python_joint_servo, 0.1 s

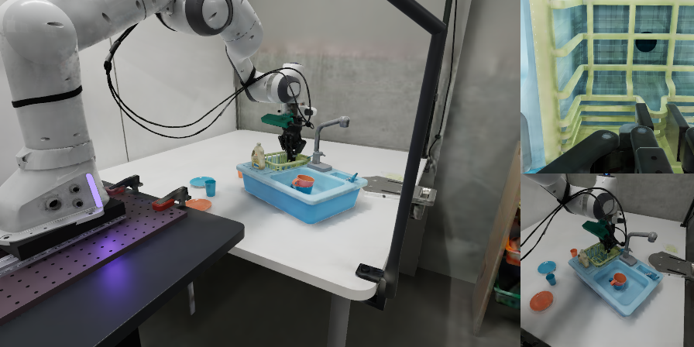R joints -20 63 9 -70 -12 132 16, 725 -174 102, 0 -1 -100, 38 93 0, 16. Camera -314 -653 454, 81 48 -34, 51 -86 0
arm.servo_j([-0.348, 1.101, 0.158, -1.230, -0.205, 2.309, 0.275])
arm.gripper.move(0.016)

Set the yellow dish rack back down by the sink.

arm.servo_j([-0.349, 1.125, 0.158, -1.219, -0.203, 2.320, 0.277])
arm.gripper.move(0.000)
